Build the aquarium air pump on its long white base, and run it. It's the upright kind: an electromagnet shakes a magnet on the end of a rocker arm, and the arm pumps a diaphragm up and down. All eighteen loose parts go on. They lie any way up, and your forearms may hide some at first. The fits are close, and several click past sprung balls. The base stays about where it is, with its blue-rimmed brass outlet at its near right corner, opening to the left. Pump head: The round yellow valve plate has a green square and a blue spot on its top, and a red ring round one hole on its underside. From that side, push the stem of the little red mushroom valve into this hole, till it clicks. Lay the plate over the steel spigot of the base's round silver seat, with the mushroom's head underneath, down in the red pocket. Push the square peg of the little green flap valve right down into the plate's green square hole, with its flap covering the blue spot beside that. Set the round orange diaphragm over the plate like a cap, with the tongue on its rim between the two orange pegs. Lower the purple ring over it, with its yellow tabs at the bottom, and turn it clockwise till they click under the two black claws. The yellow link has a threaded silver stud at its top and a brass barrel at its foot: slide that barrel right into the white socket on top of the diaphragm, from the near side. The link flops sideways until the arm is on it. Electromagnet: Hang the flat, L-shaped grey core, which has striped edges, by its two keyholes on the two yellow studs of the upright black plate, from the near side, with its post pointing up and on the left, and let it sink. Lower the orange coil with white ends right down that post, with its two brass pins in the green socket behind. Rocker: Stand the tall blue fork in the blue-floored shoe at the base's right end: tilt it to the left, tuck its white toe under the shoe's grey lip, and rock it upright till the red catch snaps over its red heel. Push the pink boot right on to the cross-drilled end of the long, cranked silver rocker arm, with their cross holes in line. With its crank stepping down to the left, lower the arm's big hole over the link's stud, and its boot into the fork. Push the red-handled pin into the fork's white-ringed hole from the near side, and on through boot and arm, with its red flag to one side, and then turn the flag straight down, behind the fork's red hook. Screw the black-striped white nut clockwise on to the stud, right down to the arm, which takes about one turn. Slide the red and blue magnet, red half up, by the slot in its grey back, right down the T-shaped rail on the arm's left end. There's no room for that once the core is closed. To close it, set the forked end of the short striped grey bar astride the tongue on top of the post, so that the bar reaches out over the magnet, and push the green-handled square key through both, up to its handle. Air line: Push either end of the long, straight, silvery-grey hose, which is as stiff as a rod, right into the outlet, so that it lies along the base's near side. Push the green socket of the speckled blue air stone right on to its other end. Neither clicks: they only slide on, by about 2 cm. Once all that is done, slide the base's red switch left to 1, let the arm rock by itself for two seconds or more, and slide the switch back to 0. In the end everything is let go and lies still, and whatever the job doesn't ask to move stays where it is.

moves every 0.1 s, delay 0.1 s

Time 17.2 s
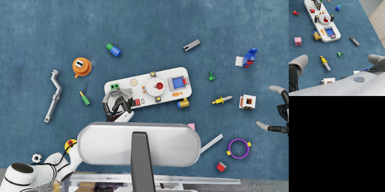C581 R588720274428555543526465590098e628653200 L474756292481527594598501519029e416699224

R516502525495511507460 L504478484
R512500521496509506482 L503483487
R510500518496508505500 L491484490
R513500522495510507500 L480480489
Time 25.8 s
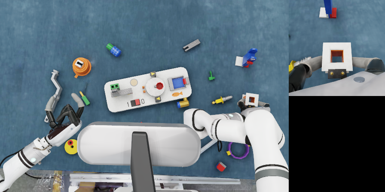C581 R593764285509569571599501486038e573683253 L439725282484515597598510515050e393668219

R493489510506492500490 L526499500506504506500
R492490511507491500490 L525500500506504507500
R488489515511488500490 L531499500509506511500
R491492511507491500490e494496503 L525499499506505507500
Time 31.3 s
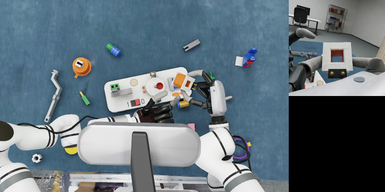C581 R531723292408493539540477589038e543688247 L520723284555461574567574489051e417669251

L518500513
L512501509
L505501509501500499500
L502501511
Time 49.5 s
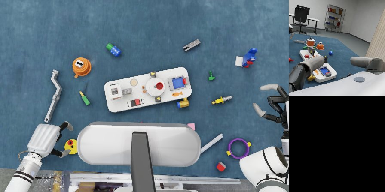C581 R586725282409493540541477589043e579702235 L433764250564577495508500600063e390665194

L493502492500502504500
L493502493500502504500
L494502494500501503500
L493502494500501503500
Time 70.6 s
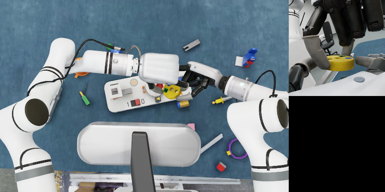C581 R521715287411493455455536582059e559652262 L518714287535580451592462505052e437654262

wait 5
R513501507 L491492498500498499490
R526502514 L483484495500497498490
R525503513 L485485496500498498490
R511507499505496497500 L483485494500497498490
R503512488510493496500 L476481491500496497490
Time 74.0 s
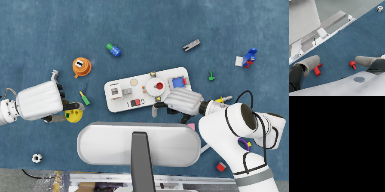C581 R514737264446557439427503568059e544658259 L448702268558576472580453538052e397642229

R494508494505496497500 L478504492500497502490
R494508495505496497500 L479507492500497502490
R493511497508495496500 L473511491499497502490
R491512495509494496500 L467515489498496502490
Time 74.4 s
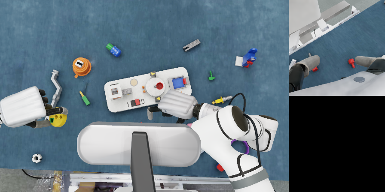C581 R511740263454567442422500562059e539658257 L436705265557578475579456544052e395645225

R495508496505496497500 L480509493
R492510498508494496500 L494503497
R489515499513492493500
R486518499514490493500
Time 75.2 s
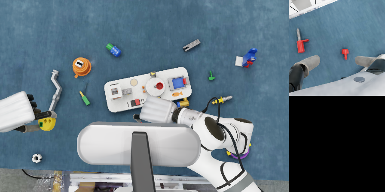C581 R503751264478589461410497543059e528659250 L431708263557578475578457546052e393649223

R489515506511492494500
R491512505509494496500e496498497
R495507502505497498500e503495503 Le498501494
R495504502503498498500 Le498501494
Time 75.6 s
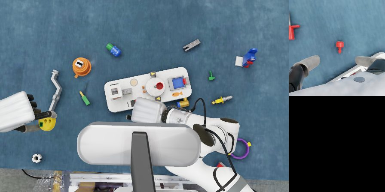C581 R499756266489596473406498533059e523660247 L431707263557578475578457546052e393649223

R495505504505497498500
R494506504505496498500
R496507502504497498500e502498502
R496506503505497498500e503496503
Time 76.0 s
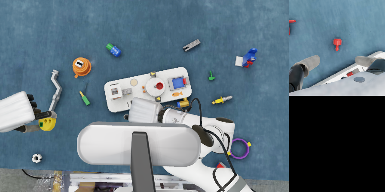C581 R497758268493598480404499528059e522659246 L431707263557578475578457545052e393649222

R495505503504497498500
R496503503503498498500
R498502501
Re503498503
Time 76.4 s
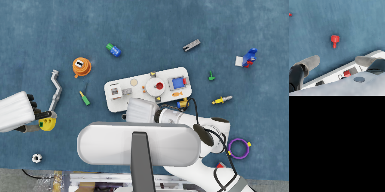C581 R496759269496599483403500526059e523658246 L431707263557578475578457545052e393650222

Re504499504
hold
hold
hold
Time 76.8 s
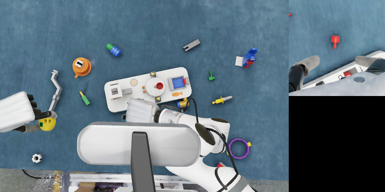C581 R496760269496599483403501526059e523659247 L431707263557578475578457546052e393650222

R499512492500501500475
R499522484500503499475
R501526480499503499489
R501517487e509508506
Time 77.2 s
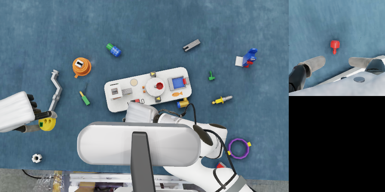C581 R495765265496599484404501528038e523662246 L431707263557578475578457546052e393650222

R500515493499501499500e514505511
R498513496
R499513497
R500512496
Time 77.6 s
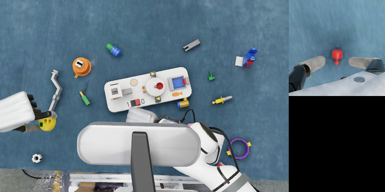C581 R495771262497599484404502529038e526665248 L431707263557578475578457546052e393650222

R501510497e513506508
R500508497500501500500e515503510
R499507499
R499506500
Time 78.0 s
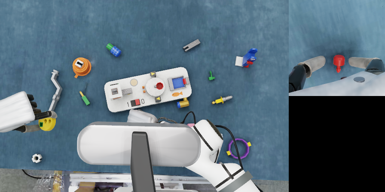C581 R495775261497599484405502530038e530668250 L431707263557578475578457546052e393650222

R500508499
R501507498e512503507
R501503499e512500507
hold
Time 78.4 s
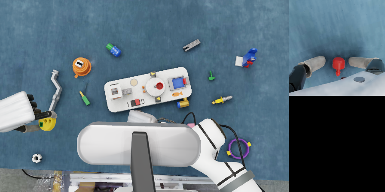C581 R495777261497599484405502530038e532670251 L431707263557578475578457546052e393650222

R499499502
hold
hold
R499500500500500500461
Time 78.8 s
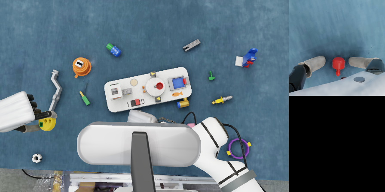C581 R495777261497599483405502530038e533670252 L431707263557578475578457546052e393650222

R500500500500500500461
R500500500500500500486
R500500501500500500486e505499503
R500500501500500500486e505499503
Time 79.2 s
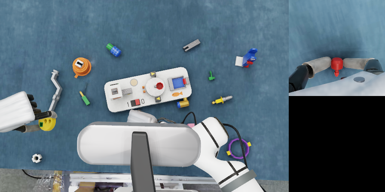C581 R495777261497599483405502530018e534670252 L431707263557578475578457546052e393650222

hold
hold
hold
R499485499 L506499500494500498490
R499470498499501501490 L513497501488500495490
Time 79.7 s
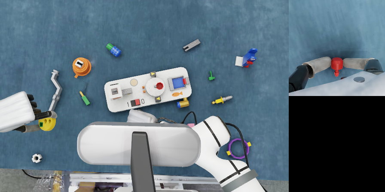C581 R495776261497599483405503530018e535668253 L431707263558577474578458546052e393650222

R498471500 L512497502490501495490
R496479495494503504490e510484509 L513497503489501495490
R492483488490505507490e516491510 L517497502485501493490
R490484486487506509490 L520496503483500492490
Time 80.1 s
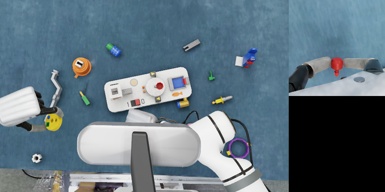C581 R494767259492597478406500533019e536661255 L436706264563567460575461553052e394649225

R489485485486507510490 L520497503483500492490
R489483488486507511490 L520497503483501493490
R488481488486507512490 L520497502483501493490
R488479491487507512490 L520496502483501492490
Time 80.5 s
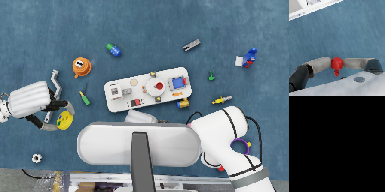C581 R489760254474588461410493543019e542660258 L444704264569548445572468562052e396651230

R488477492487507512490 L520497502482501492490
R489474496487507513490 L520497503483501492490
R490472498487507513490 L520497503483501493490
R492470502488507513490 L520497502483501492490
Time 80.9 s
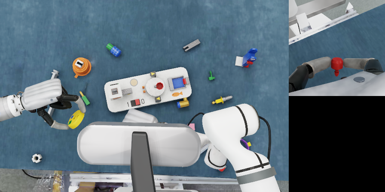C581 R484750251455573449417486554019e549661259 L452703265572524435569478569052e399653234

R493468503489507514490 L520497502483501492490
R495466506489507514490 L520497502483501492490
R497464507489507514490 L520496502483500493490
R499477506494504509490e518500503 L512498501489500496490
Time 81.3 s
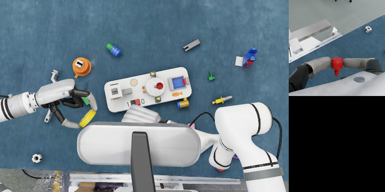C581 R481737253437553444426480565019e555662261 L460701266573499431568489572052e401656238

R501478507495504509490e519501502 L512498501490501496490
R502471510493505511490 L515498502487501494490
R502475510495505509490 L513498501490500495490
R505476509496504509490 L511499500490500496490
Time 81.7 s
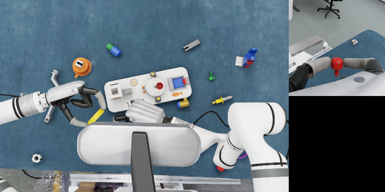C581 R481727256426539444434476571019e562661261 L466700266572483432568496573052e403657240

R508471510494504512490 L513497501488500495490
R508470513495505511490 L513498501489501495490
R510471513496504510490 L513498501489501495490
R513469512496504511490 L513498501488500495490
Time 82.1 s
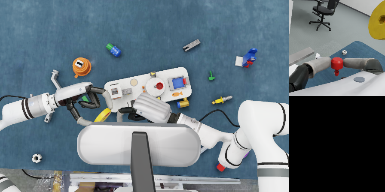C581 R484716260419523447442472577019e568661261 L471699267570468436568504573052e405659241

R515469513497505511490 L514498501488500495490
R517470512497504511490 L513498501489501495490
R519470512497504511490 L513497501489501495490
R521471512498504510490e524497496 L513498501489500495490
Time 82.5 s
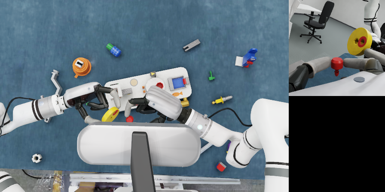C581 R490704264413507451451468581019e574660261 L476697267567453443569511571052e406660243

R514481508499503506490e518497497 L509499500493500497490
R516482507499502506490 L509499500492501497490
R521477506499502508490 L511497501490501495490
R526474509500504508490 L513498501489500495490
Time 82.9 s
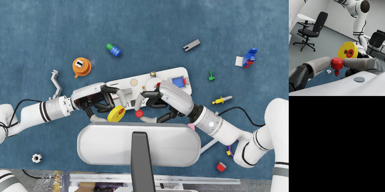C581 R497695268411496454458465584019e581658259 L480696268564442449570517569052e408662244

R517483506500503505490 L508499500493500497490
R519484504500502505490 L508499500492500497490
R525481503500502506490 L511498501490501495490
R530477504501503507490 L513498501489501495490
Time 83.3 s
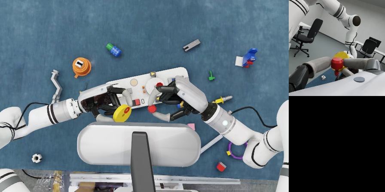C581 R507686270411487457465461585019e587656257 L484696268560431459572523566052e409663245

R520484502500502505490 L509498500493500497490
R508494501 L512498500489500496490
L517497502484501493490
L520496501482501492490
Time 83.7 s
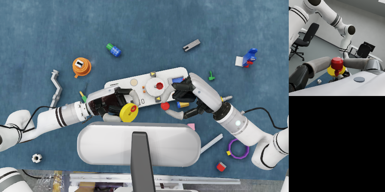C581 R512682270410483459468459586019e591655256 L488695269556423469573528562052e411665246

Re506499497 L520496501483501492490
Re506499497 L512498500490501495490
L511498500491500496490
L512497502489500496490
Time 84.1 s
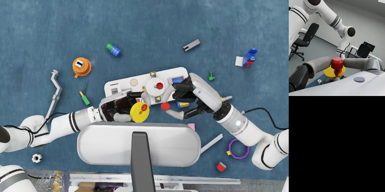C581 R512682270410483459469459586019e592655255 L495693269549414484576533556052e413667248

L513497500489501495490
L507498501494500497490
L506498500495500498490
L507498501494500497490
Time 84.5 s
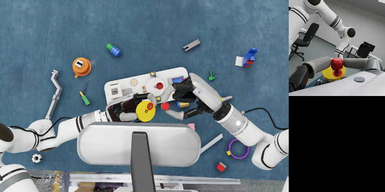C581 R512682270410483459468459586019e592655255 L498693269545411495578536551052e415668249

L508498501493500497490
L508498501494500497490
L508498500494501497490
L506498500495501497490
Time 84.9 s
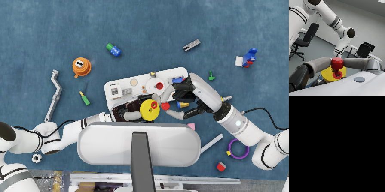C581 R512682270410483459469459586019e592655255 L502692270541409504580538547052e416669249

L503499500
hold
hold
hold
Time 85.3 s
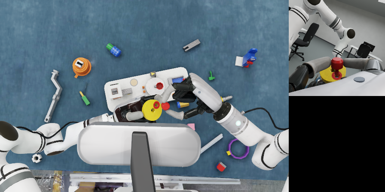C581 R512682270410483459469459586019e592656255 L502692270540408506580538546052e416670250

R498504501499499500490
R496507501498499501490
R496506501
R497505501
R497505502
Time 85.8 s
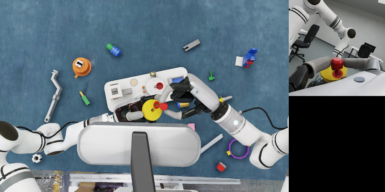C581 R511684271411481458468460586019e591657256 L502692270540408506580538546052e416670250

R496506501
R497506501
R497506502
R496507502
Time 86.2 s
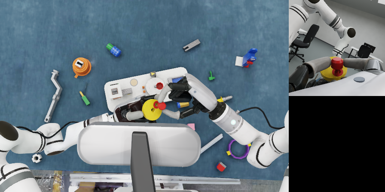C581 R510685271411481458468460586019e591659256 L502692270540408506580538546052e416670250

R497506501
R498506500 L500498498
R498506500 L500498498
R498506500 L500498498
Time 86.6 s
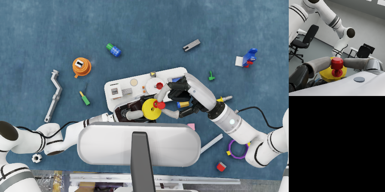C581 R510685271411480458469459586019e590660256 L502692270540409507580538546052e416670250

R498506500 L501498498
R498506501 L501498499
R498506501 L500499499
R498506501
R498507501
R498507501
R498507501
R498506501
R498506501
R500505500
R501503500
R502501501
R502500501
R500500501
R499500501
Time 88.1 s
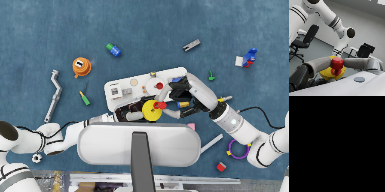C581 R511684271411481458468460586019e591659256 L502691269539408506581537546052e416670250

R498502501 L500502502
R497504501
R496506501
R496507501
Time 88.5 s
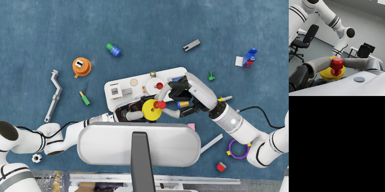C581 R510684271411481459469460586019e591658256 L502692270539408506580538546052e416670250

R497506500
R498506500
R498505500
R498505500
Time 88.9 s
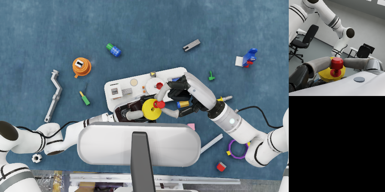C581 R510685272411480458469459586019e590659256 L502692270540408506580538546052e416670250

R498505500
R498505500
R498505500
R498505500
R498505500
R498505500
R498505500
R498505500
R498505500
R500502499
R502499499
R504500499
R504502499
R502504500
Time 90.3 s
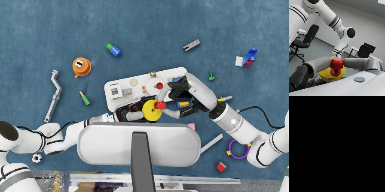C581 R511685271411481458468460586019e591658256 L503692270540408506581538546052e416670250

R500505501
R498505501
R497507501
R497506500
